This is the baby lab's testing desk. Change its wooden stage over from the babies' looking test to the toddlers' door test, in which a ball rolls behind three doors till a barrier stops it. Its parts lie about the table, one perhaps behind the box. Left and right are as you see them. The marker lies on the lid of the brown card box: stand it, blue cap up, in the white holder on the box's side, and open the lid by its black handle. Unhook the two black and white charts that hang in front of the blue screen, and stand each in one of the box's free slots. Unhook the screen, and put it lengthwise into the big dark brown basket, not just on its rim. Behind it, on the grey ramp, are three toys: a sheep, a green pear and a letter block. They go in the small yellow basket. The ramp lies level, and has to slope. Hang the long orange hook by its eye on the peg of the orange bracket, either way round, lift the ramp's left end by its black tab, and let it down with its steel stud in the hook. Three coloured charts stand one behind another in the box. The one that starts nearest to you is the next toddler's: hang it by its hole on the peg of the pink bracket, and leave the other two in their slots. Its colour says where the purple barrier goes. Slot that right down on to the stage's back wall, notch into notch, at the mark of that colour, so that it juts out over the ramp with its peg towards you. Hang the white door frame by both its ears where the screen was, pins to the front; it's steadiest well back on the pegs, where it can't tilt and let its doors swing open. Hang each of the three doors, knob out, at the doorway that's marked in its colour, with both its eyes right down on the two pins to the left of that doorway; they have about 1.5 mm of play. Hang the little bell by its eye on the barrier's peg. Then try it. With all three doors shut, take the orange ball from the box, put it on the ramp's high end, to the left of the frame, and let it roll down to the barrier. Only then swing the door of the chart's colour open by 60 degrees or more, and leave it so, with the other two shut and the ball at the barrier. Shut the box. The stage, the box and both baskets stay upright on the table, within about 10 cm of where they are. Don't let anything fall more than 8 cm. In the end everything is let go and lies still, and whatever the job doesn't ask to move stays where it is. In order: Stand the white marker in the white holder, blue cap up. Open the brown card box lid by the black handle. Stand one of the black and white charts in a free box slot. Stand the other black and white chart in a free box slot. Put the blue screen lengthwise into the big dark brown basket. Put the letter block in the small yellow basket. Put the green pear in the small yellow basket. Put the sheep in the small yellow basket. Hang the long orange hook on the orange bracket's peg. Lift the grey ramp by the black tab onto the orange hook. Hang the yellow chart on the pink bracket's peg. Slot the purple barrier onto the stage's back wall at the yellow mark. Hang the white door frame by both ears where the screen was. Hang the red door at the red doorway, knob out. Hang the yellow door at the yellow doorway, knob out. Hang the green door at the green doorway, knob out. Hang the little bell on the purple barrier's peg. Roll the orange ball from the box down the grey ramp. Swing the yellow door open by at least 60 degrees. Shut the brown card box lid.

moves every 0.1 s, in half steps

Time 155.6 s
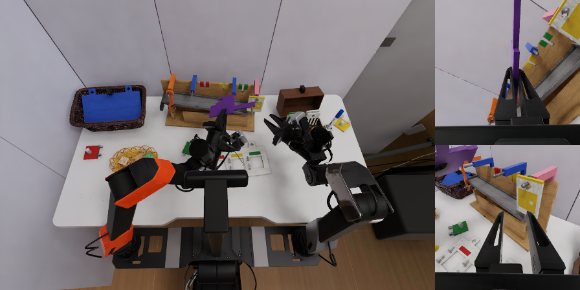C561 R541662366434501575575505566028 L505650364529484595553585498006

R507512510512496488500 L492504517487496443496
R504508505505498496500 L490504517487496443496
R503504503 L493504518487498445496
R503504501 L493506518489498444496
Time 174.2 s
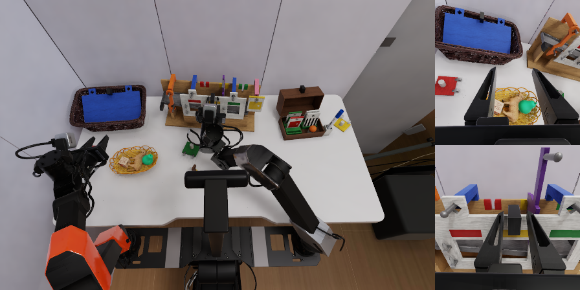C561 R494663389509485598600501491028 L403658344505529596594467505046

R496502465 L458524503489466448500
R492504451 L460524502489466448500
R494506459 L460526504491466447500
R495504472 L460528504491466447500
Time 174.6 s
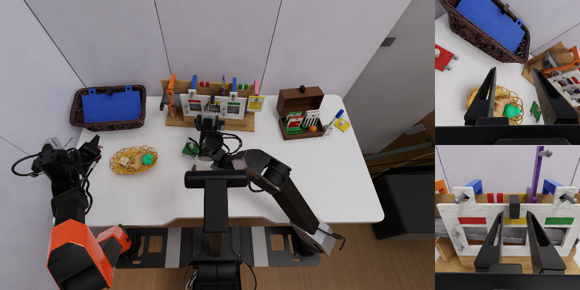C561 R493664382509485598600501491028 L396662344494535594571435528046

R498500486 L460532504491466447500
R500500494 L460532504491464447500
R498500496 L462534503492464449500
L462534503492466449500
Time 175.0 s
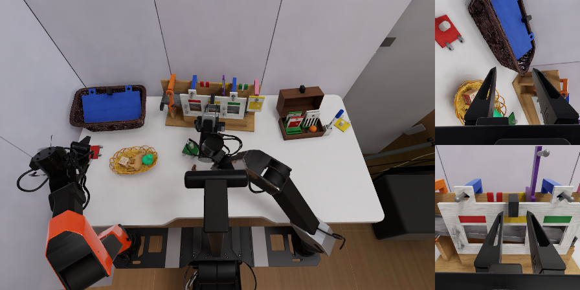C561 R493664381509485598600501491028 L389667344486542590533417545046

L463536505493464447500
L463538505493464447500
L467540505492464449500
L466540506492462449500
